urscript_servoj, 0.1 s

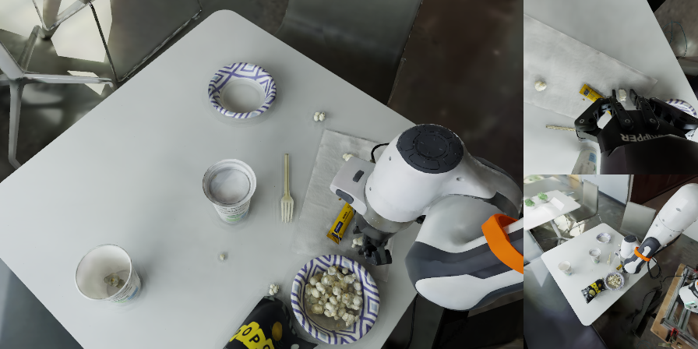R joints 22 27 -8 -140 15 167 -39, 461 92 15, -1 -1 -100, -63 78 0, 37. Camera 503 401 765, 23 -39 -89, -86 -51 1
servoj([0.3834, 0.4702, -0.1326, -2.4489, 0.2678, 2.9068, -0.6874])
rq_move(147)

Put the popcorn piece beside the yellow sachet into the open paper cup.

servoj([0.3701, 0.4704, -0.1228, -2.4501, 0.2732, 2.9167, -0.6971])
rq_move(255)
